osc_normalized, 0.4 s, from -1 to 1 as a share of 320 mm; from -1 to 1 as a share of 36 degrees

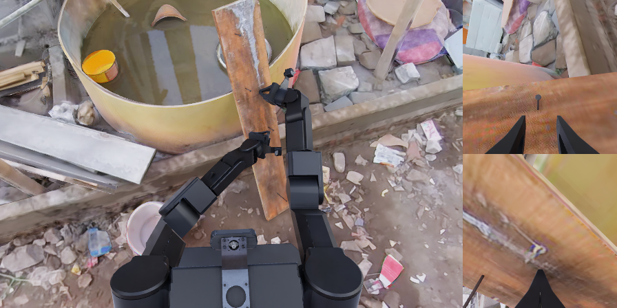R 699 -125 629, 59 64 -48, 6 -64 -77, 0. L 573 -148 507, 70 -57 -43, -55 -5 -83, 28. Camera -8 3 1603, 42 0 -91, -3 -100 -1

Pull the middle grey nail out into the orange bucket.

[0.010, -0.008, -0.006, 0.000, 0.000, 0.000, 1.00, 0.063, -0.032, -0.034, 0.013, -0.013, 0.000, 0.55]
